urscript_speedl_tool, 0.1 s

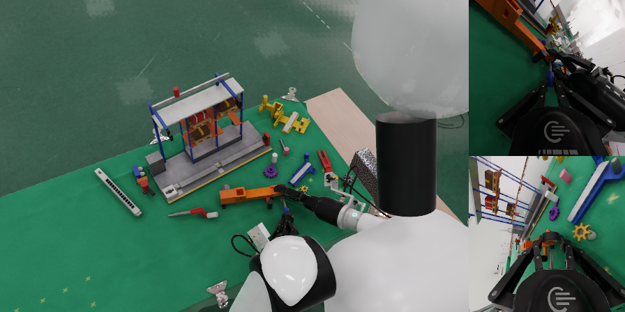R 152 1160 670, -68 42 60, 57 82 8, 44. L 160 1158 578, 24 33 91, 64 -76 11, 16. Camera 1196, 0 82 57, 100 0 0

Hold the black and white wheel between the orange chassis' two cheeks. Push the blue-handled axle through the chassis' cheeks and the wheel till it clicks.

speedl(in_tool([0.003, 0.002, 0.000, 0.00, 0.00, 0.00]), a=5) # right
rq_move(255) # right
speedl(in_tool([0.000, 0.000, 0.000, 0.00, 0.00, 0.00]), a=5) # left
rq_move(255) # left
